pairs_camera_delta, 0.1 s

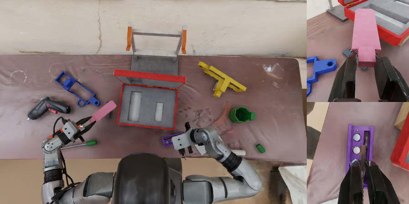R 107 159 764, -49 26 83, -27 -95 14, 5. L -258 79 742, 72 -52 47, 63 77 -11, 20. Camera 860, 2 -17 -98

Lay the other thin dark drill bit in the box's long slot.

R: position x=-15 y=+0 z=+2 rotation rx=-0.6 ry=-0.7 rz=+1.6 grip=-5 | L: position x=+0 y=+0 z=+0 rotation rx=-0.1 ry=+0.0 rz=+0.1 grip=-20
